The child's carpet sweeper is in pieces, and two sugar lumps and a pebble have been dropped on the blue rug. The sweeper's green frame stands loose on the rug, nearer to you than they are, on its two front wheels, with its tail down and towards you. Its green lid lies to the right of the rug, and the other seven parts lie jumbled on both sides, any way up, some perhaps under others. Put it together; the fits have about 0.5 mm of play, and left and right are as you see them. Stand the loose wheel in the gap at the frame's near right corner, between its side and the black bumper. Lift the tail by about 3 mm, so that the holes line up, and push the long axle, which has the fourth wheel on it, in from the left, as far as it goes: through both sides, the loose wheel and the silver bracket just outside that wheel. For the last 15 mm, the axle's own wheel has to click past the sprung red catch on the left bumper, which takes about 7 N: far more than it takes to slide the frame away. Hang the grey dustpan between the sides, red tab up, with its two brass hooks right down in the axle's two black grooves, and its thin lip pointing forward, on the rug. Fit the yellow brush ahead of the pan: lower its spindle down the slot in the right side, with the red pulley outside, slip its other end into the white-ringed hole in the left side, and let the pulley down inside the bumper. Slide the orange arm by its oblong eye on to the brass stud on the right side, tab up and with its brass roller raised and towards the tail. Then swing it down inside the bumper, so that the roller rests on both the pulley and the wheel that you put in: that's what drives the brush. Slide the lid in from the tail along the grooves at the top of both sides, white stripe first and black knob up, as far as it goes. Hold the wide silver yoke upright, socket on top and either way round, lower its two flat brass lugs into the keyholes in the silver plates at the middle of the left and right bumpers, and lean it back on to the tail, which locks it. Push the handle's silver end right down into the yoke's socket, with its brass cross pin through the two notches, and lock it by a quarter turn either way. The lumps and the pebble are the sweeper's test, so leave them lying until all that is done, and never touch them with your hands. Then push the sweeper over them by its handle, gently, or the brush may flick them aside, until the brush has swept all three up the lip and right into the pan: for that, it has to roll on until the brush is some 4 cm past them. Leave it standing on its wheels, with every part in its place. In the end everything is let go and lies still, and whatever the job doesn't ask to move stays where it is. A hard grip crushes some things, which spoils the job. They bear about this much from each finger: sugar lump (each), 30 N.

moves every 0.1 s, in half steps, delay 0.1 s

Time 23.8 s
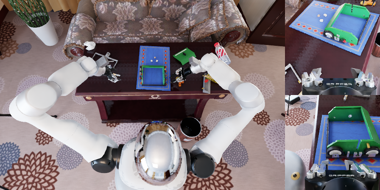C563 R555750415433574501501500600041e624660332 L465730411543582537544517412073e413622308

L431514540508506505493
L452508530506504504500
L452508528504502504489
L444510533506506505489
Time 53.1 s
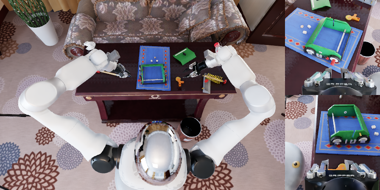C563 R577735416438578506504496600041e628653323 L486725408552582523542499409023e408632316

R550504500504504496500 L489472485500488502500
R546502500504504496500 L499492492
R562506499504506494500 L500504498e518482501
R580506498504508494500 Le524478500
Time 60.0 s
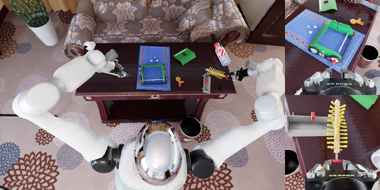C563 R657746419469589535532475591030e638658314 L484720406550582528548500413023e415620310

R466500527494534495490
R468498527496534494490
R468496529496532494490
R468496529496534494490
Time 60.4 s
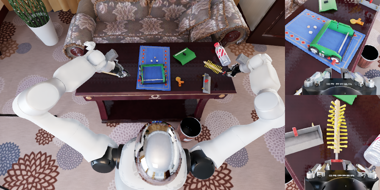C563 R651743427484591539556476579030e634650315 L484720406550582528548500413023e415620310

R468498531496534494490
R466496531496534496490
R469496533496534494490
R471498532496534494490
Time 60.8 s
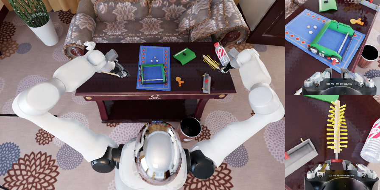C563 R646742433498592538575476562030e627646320 L484720406550582528548500413023e415620310

R471510532496532494490e444488551
R475520532496530494490e438492555
R493534513495518492490
R504540502498506496490
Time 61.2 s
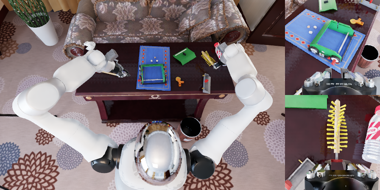C563 R640744440509593535586475545030e618645328 L484720406550582528548500413023e415620310

R508538495
R504530498e477496516
R502522500e469488517
R512516495
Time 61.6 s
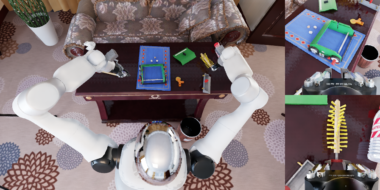C563 R639751440509594534587476544030e616646331 L484720406550582528548500413023e415620310

R510510495
R504512496
R504514498e479494512
R504518498e473494516
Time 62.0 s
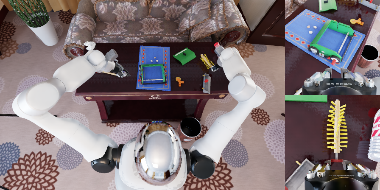C563 R640753440510593534586475544030e613646333 L484720406550582528548500413024e415620310

R508516495
R508510495
R504504498
R504502498
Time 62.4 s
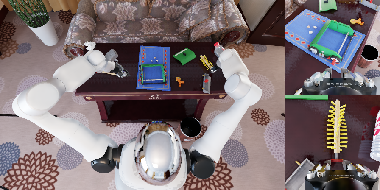C563 R640755440510594534586475544030e610646335 L484720406550582528548500413024e415620310

R504502498
hold
R502500500500500500514
R502500500500500500510
